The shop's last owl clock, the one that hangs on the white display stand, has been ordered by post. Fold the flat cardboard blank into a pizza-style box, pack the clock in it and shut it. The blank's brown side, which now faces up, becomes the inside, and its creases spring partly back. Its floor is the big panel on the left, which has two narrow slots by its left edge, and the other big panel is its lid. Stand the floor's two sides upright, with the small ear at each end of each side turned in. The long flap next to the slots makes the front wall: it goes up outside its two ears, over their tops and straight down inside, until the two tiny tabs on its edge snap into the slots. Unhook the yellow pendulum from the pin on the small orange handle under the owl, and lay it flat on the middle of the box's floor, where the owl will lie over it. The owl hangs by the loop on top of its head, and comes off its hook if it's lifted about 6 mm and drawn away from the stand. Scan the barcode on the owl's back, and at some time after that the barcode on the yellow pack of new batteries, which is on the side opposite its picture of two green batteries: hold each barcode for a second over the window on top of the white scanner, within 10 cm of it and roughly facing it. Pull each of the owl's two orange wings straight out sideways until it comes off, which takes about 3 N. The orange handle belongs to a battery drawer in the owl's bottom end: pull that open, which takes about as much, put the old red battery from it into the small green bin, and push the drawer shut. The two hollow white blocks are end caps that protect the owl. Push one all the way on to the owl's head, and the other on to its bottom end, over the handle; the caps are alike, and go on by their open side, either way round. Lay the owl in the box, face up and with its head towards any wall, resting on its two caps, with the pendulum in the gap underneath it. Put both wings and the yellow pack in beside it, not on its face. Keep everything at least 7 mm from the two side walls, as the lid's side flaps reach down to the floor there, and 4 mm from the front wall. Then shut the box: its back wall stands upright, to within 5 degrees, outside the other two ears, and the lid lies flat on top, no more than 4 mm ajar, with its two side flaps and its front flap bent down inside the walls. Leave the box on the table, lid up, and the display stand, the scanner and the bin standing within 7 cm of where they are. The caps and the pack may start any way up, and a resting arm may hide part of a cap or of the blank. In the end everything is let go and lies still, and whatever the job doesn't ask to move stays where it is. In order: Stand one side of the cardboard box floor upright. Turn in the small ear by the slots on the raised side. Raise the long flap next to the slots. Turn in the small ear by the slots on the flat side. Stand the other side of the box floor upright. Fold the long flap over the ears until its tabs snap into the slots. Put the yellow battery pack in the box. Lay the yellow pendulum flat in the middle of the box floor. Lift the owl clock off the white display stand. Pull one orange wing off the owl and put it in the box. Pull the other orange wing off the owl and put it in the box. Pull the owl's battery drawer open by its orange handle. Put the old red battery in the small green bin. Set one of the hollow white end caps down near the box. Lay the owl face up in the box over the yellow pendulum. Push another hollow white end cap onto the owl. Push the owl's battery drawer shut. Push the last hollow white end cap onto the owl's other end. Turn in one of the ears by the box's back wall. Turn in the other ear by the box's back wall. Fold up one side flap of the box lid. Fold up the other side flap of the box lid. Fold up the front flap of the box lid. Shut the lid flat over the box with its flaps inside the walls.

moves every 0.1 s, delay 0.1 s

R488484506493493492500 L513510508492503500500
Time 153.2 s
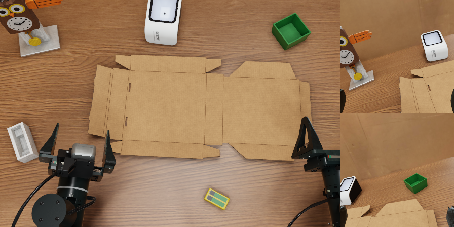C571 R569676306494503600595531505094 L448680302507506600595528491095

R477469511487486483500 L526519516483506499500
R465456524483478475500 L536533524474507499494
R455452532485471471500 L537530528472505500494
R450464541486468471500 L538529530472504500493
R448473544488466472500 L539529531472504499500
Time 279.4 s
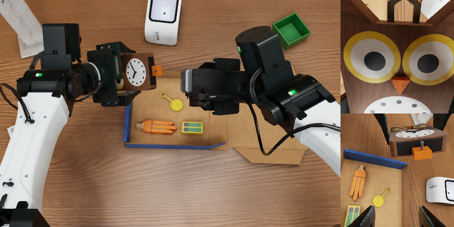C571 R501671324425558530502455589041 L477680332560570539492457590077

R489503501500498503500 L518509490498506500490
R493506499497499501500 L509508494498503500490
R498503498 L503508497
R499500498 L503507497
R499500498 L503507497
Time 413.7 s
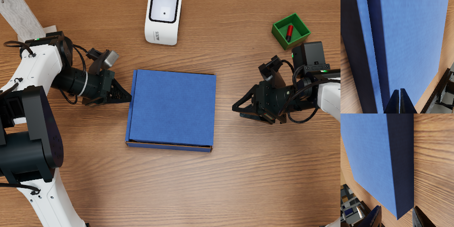C571 R530705322422563503562577489035 L469709329578562494562422491000

R508464507508499501505 L514505498496498499500
R505471508509499500500 L509507499497498499500
R501477508508499500500 L504510499498498499500
R500482506507499500500 L501511499498498499500
R500484506506499500500 L500508499
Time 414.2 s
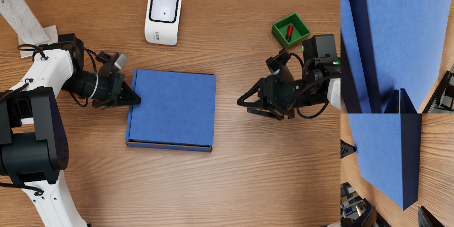C571 R532701322422563504562578491040 L472712328578562494562422493000

R500484506505500500500 L500509499
R500484506505500500500 L500511499
R500487505505500500500 L500513499497499499500
R500492503 L500515499497499500500
R500497501 L499516498496499500500
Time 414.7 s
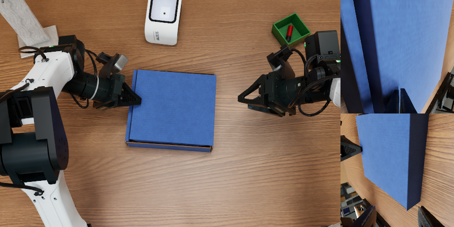C571 R532697323422562507562578495040 L473713329578562496561422491000

L499515497495500500500
L499514496495500500500
L499514497495500500500
L499514497495500500500
L499514497495500500500
L499514497495500500500
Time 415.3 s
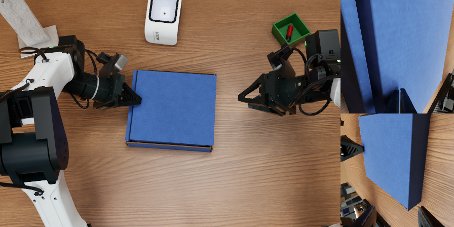C571 R532697323422562507562578495040 L473714329578562496561421492000

L499510498497500500500
L498508499
L498508499
L497508498
L497507498498500503500
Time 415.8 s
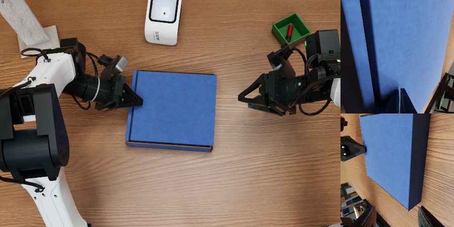C571 R532697323422562507562578495040 L473715329580560495559420494000

L497508498498500503500
R496511501500500500488 L495497497498500503500
R492522502500500500488 L494486496498499503500
R488536500498500500477 L481484498499499503500
R485550492492500500483 L469482504502499502500
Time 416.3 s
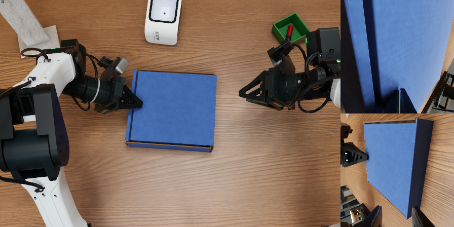C571 R532697328422561513561579502019 L473714325579560491560420499000

R482554488489499499481 L462488511507499501500
R483550487489499499488 L461498514509500501500
R482541488491500499500 L477514508506501500500
R482536489491500498500 L490523506506502500500
R481533488491501498500 L503517505505502500500
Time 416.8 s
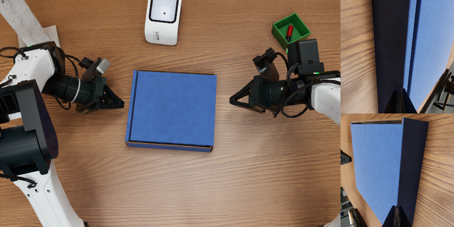C571 R526709328421560511560580502000 L461716327579561493562421499000

R480532488491501498500 L512509501503501499500
R483528487490501497500 L514501498
R485523487490501497500 L516496498
R486519489492501497500 L515492499
R486516491493501497500 L513490501
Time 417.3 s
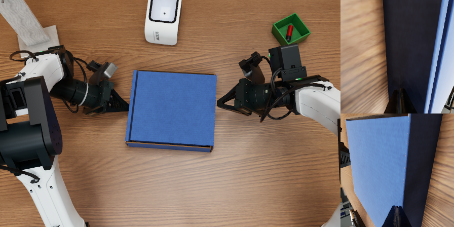C571 R518712328420560510560580501000 L465722328577563492563422495000

R489516491493501497500 L512488501501498498500
R490515492494501497500 L512486501502498498500
R491513494495501498500 L513484501502499497500
R490513494495501498500 L513482502503499497500
R492513494495501498500 L511481503504499497500
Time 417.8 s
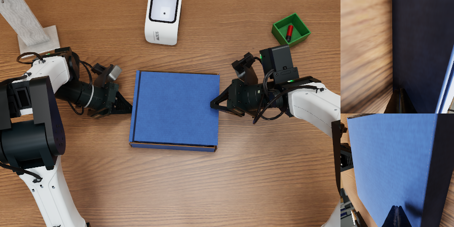C571 R515712327420560509560580499000 L467724327577563492563423498000

R492512494495501497500 L511480503504499497500
R491511495496500497500 L512479504504499497500
R492511496497500497500 L511479504504499497500
R494510497497500498500 L509479504504499497500
R496511497497501498500 L507480504505499497500
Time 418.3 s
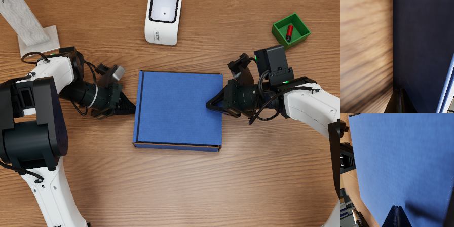C571 R513712326421560508560580497000 L469724326577563491564423498000

R496511497497501498500 L507480504505499497500
R497511497497500498500 L507480504505499497500
R497512496497500498500 L507480504505499497500
R497511497498500498500 L506482505504499497500
R499509498 L504487504503499497500
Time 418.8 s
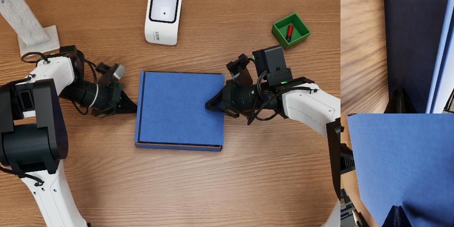C571 R512714326421561507561579496000 L470721327577563493563423496000

R500506498 L502494502
R501504498 L501497501
R501503498
R501503498
R501503498
R501503498
R501503498
R501502498
R501502497
R501502498
R501502498
R501502498
R501502498
R501502498
R508493500499499499500 L499501501
R516483502499498499500 L499502502500499500500
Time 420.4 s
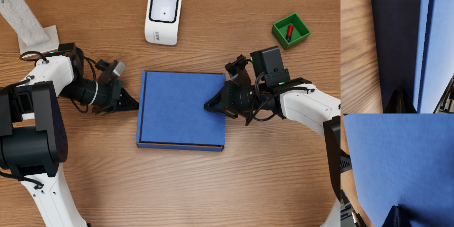C571 R512714326421562506561579495000 L471719328578562494562421496000

R529482504 L499502502
R539483509506499501500 L498503502
R542483512509499502500 L498504501500498501500
R534493514511499501500 L497504501
R524502515512498501500 L497505499
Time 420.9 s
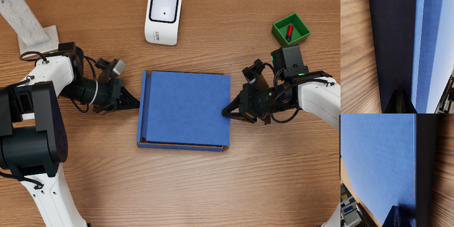C571 R525715323422563501563577489000 L471719329580560497560420495000

R514504512510498501500 L497505498
R502507509506499501500 L497505498
R494511508504500500500 L497505498
R495511507 L497505498
R494511503499501497500 L500504498
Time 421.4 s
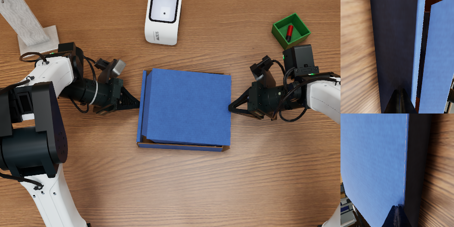C571 R526715326419559505559581498000 L471719328580561497560420496000

R493511502499501495500 L504503499
R492511502499501495500 L507502500
R491511501498501494500 L509500499
R493511500498501494500 L509499499
R493511500498502494500 L512498498
